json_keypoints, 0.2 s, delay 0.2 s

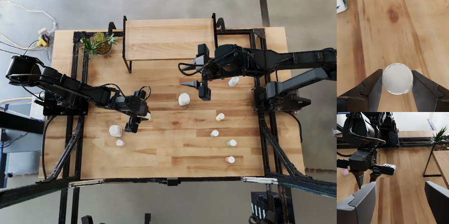R 14 -44 297, 4 89 -46, 100 -4 1, 49. L -80 108 69, -15 -62 -77, -97 23 1, 28. Camera -261 15 983, 21 0 -98, -2 -100 0
{"right": {"points": [9.2, -150.7, 352.6, -20.5, -42.9, 297.0, 48.1, -45.7, 297.5]}, "left": {"points": [-61.6, 182.7, 161.4, -102.8, 113.8, 69.1, -56.4, 103.0, 68.7]}}

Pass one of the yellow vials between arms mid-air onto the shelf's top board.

{"right": {"points": [38.4, -77.4, 316.8, 15.9, 33.6, 264.8, 82.8, 26.9, 265.0]}, "left": {"points": [-12.1, 174.4, 257.4, -31.0, 98.6, 165.2, -2.1, 97.3, 164.9]}}
